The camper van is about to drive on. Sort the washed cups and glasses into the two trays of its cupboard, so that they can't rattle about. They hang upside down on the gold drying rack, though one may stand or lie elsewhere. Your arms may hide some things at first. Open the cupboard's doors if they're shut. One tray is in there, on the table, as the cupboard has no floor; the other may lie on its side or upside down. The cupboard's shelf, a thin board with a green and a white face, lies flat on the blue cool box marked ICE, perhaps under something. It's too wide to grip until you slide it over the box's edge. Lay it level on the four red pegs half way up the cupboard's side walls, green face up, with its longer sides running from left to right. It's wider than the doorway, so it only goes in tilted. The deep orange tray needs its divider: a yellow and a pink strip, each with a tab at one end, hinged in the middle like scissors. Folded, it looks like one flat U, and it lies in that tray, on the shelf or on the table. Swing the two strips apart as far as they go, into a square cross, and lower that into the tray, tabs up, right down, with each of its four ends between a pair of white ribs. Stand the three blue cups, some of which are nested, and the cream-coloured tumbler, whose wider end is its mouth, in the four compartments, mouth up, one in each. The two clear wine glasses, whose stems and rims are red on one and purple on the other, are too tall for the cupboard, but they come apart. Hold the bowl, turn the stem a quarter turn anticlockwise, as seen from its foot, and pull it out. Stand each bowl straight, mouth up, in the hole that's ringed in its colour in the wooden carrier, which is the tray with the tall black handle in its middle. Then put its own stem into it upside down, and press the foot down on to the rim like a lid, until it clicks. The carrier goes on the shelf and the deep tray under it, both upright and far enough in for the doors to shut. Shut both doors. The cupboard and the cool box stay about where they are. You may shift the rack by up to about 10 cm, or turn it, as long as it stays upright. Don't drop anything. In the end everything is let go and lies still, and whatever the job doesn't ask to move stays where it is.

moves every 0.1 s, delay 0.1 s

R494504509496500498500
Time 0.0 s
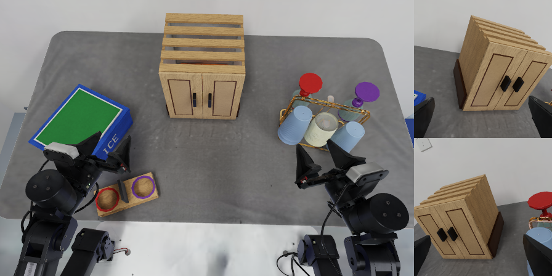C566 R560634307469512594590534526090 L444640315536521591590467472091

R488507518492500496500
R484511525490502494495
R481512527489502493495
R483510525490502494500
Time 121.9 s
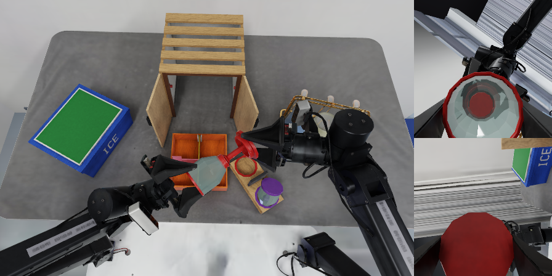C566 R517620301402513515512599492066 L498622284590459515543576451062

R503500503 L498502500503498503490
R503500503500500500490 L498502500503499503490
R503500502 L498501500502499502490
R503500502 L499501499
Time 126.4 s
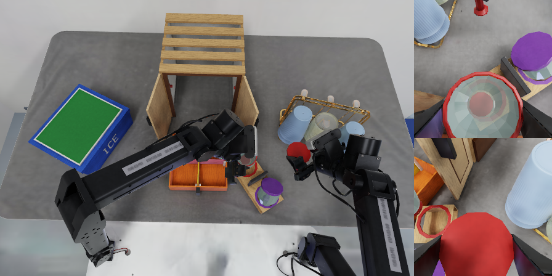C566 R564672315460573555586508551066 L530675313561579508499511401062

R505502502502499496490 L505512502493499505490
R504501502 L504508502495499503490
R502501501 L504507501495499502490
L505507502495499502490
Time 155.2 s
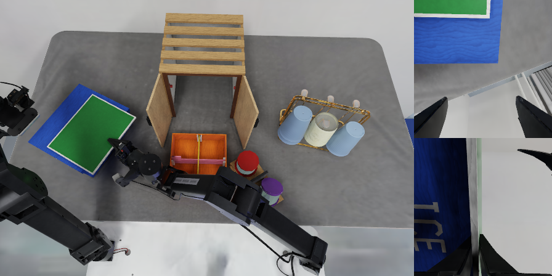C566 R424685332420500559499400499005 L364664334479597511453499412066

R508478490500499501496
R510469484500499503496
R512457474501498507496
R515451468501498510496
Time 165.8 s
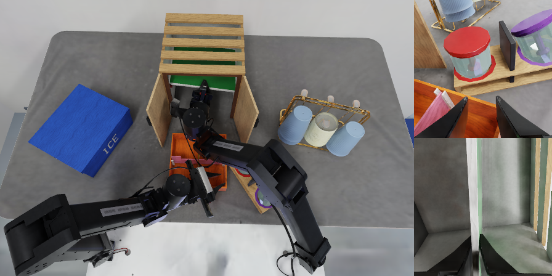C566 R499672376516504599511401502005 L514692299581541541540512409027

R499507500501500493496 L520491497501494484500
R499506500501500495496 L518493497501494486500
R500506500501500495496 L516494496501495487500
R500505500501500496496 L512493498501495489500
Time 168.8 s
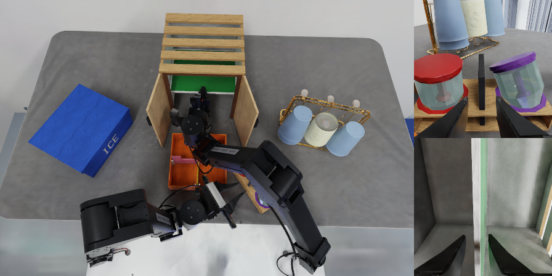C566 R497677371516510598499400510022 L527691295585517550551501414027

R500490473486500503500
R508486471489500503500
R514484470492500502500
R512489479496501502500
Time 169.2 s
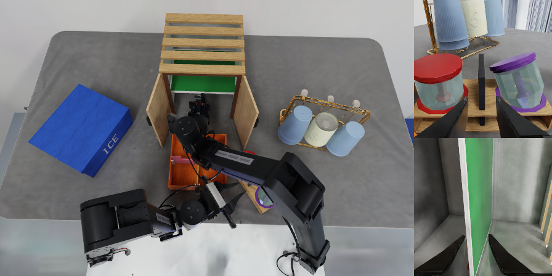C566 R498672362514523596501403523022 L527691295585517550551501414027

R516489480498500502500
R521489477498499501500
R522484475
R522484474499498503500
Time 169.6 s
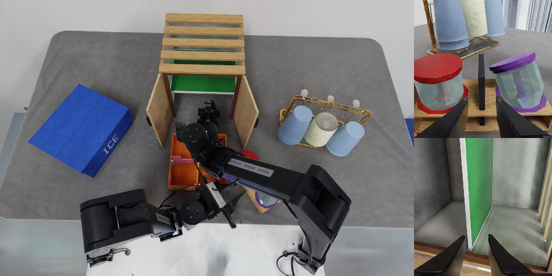C566 R505668353514526596502404526022 L527691295585517550551501414027

R524487473499498502500
R525487474
R514491483
R515492483500498502500
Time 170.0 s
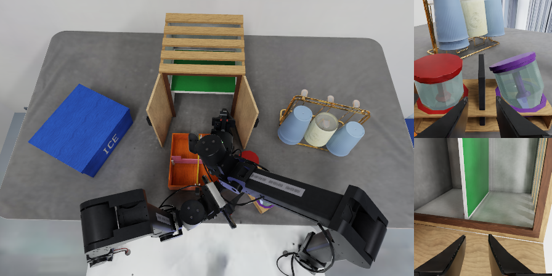C566 R514662342511527596502404527022 L527691295585517550551501414027

R521491477
R524487473501498502500
R515491482
R519494484
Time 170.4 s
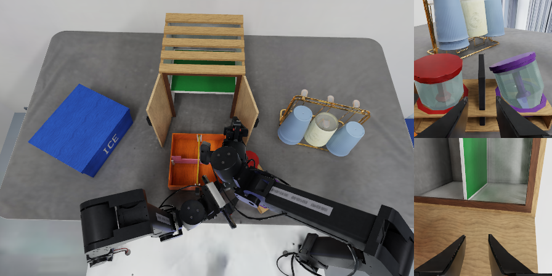C566 R521660335508527596502404527022 L527691295585517550551501414027

R526493481
R530490479501500501500
R533493486
R537496492501501500500
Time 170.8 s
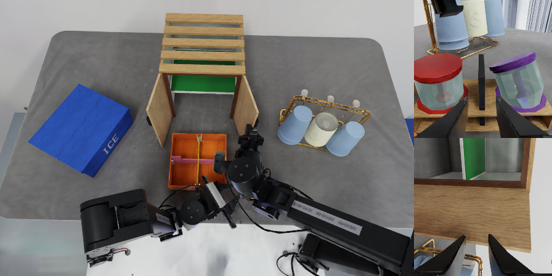C566 R530657328508526596503404526022 L527691295585517550551501414027

R534497496
R531497501500501500500
R527498505500502499500
R523499506
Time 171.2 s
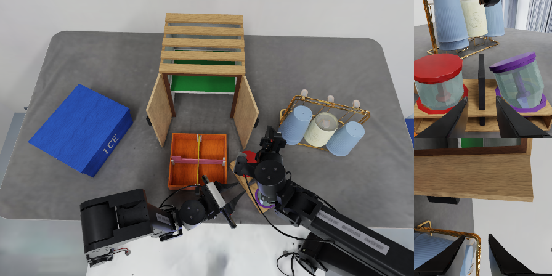C566 R544657327511526596503403526022 L527691295585517550551501414027

R519499505501501500500
R512497503
R509496503
R509496503501500501500
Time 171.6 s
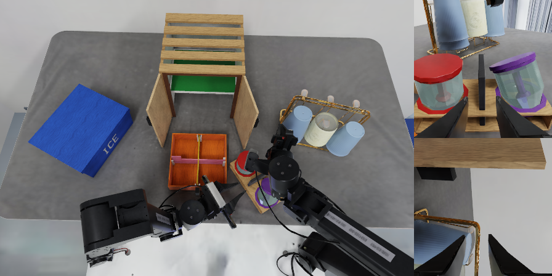C566 R551657329514526596502403526022 L527691295585517550551501414027

R508497503
R507497503501501500500
R506497503
R506497502
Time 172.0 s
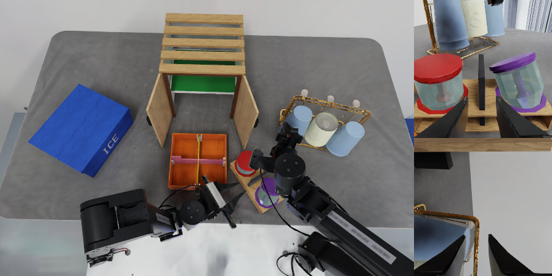C566 R554657330516526595502404526022 L527691295585517550551501414027

R507497502
R505496501
R501496500
R499496500
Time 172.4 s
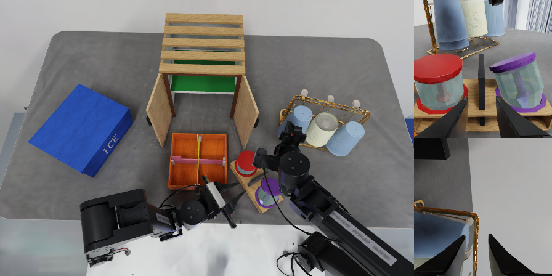C566 R556658331516526595502404526022 L527691295585517550551501414027

R500496500
R500496500
R500496500
R500497500
R500498500
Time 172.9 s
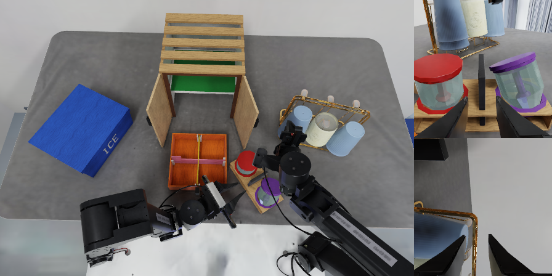C566 R556657331515526595503403526022 L527691295585517550551501414027

hold
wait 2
R501503498498502503500
R503507496495503507500
R505512493492504511500
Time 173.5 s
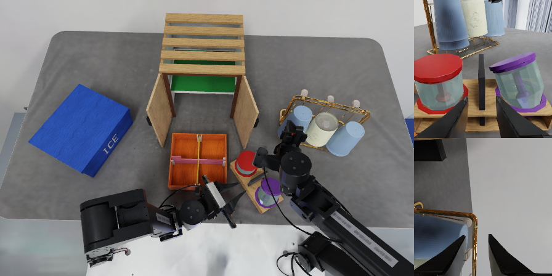C566 R556657330515527595505404526022 L527691295585517550551501414027

R507516491490505514500
R507519490488506516500
R506520489487506518500
R505519487487507518509
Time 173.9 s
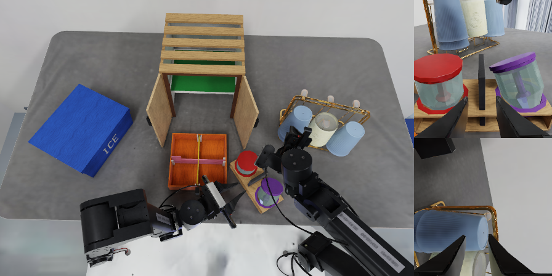C566 R559661327516540590524410536022 L527691295585517550551501414027

R505519486486507518509
R505518485486507518514
R504518484486507518511
R502517483487508517515
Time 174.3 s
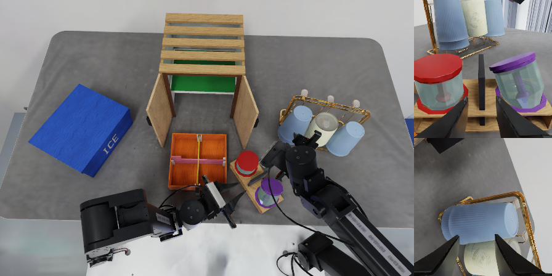C566 R560667322511559580549427547039 L527691295585517550551501414027

R501516483487508517511
R500515482486508517515
R500514482486508517511
R498513481486508516516
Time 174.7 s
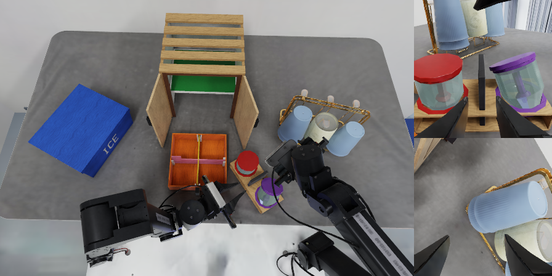C566 R561672316504572570568447551058 L527691295585517550551501414027

R498513480485508516511
R497512479485509516515
R496512479485509516510
R495511479485509516510
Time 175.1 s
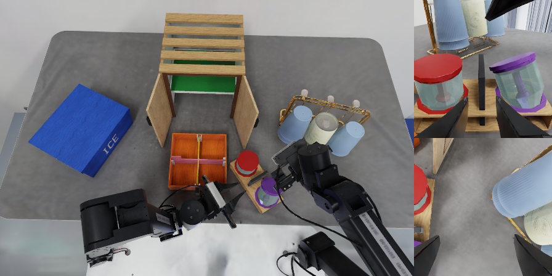C566 R559675310495582557582471549077 L527691295585517550551501414027

R495510478486509515506
R494509478485509515505
R494508478485509515500
R493508478485509515500
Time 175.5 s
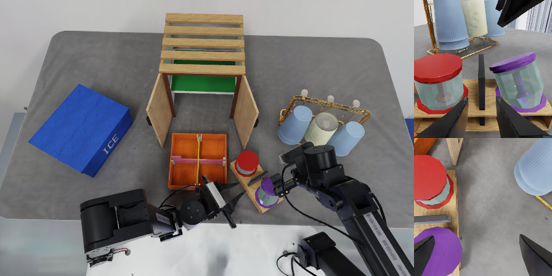C566 R557677304485588546590493543083 L527691295585517550551501414027

R493507479486508513500
R495505484490506509500
R496504486492505508500
R497504487492505507500
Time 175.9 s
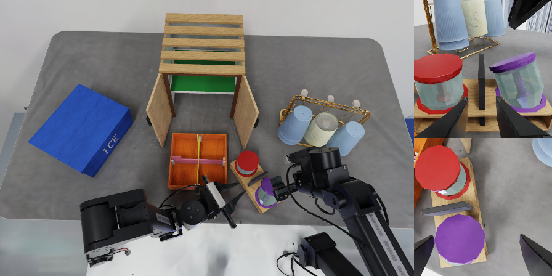C566 R555679298474590536593514534084 L527691295585517550551501414027

R497505487492504507500
R497505489493503506500
R497504489493503505500
R497503489493503505500
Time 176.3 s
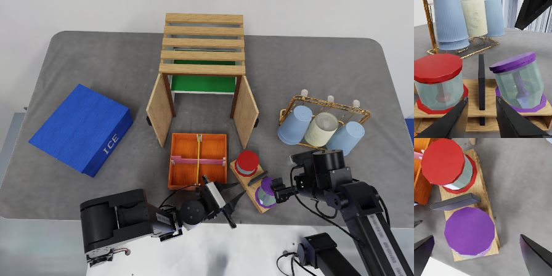C566 R553680295468590531593524528084 L527691295585517550551501414027

R497503489493503505500
R498503492495502503500
R499503495497501501500
R500502496
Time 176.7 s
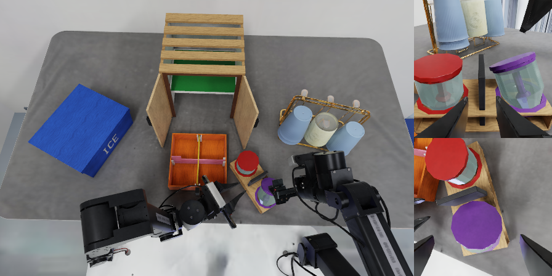C566 R553680293465589528593529524084 L527691295585517550551501414027

R500502497
R500502497
R500502497
R500501497
R500501498
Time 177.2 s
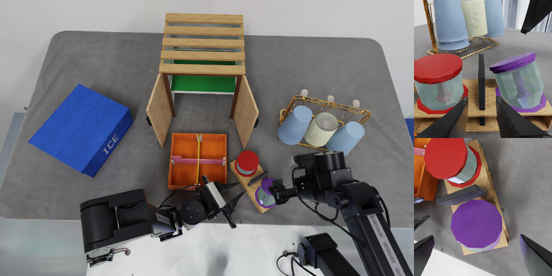C566 R553680292465590527593529524084 L527691295585517550551501414027

hold
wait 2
R497505501
R495510502500501499500
R493515506500503499500
